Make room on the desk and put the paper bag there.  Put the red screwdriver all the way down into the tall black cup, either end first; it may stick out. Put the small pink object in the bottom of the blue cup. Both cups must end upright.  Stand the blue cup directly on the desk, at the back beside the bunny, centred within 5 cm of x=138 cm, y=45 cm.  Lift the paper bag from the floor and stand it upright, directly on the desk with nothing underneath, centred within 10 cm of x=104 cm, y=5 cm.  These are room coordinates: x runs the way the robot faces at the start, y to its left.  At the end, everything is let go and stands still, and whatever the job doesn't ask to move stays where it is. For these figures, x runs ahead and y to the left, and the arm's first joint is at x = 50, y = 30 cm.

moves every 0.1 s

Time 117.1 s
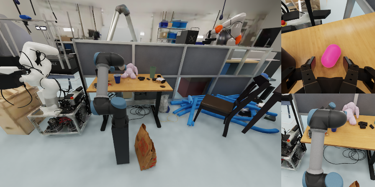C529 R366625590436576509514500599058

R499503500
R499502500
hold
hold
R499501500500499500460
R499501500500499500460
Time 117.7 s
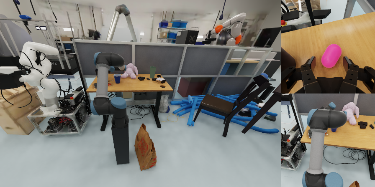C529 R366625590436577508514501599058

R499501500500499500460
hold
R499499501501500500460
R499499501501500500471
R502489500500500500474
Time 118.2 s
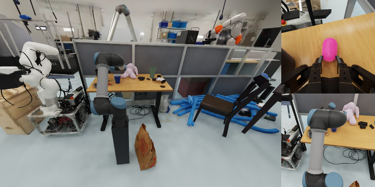C529 R366625590436577508513500599024

R506480499500500500475
R517461494500499497478
R527444491500499495484
R542430483500498488495
R554423476500497482500
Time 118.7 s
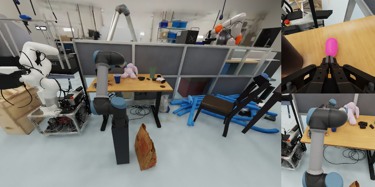C529 R371615588440579507512500599001

R566423467500496476500
R573424461499495471500
R581432456499494468499
R587439452499494466499
R592453449499494465499
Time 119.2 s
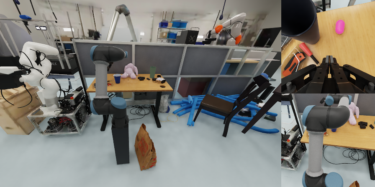C529 R389596578462592503506499600001

R595464447499494464499
R590477449499494467499
R583487452499495470499
R568493461499496476499
R555497468499497481499
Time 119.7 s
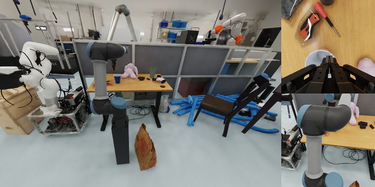C529 R416589562497600500499500600001

R540498477500498486499
R529499484500499490499
R519499490500499494499
R513498494500500497499
R508498497
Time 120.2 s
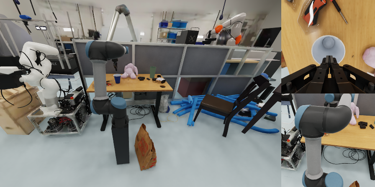C529 R424589558507600500497501600001

R506498498
R504498498
R504498499
R504498499
R503498499
R503498499
R503498499
R503498499
R503498499
R503498499
R503498499
R502498499
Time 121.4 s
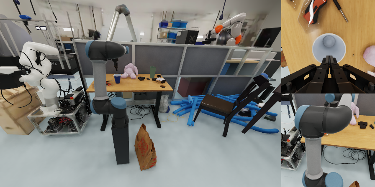C529 R425589557507600500498501600001

hold
hold
hold
hold
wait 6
R491503506501501503540
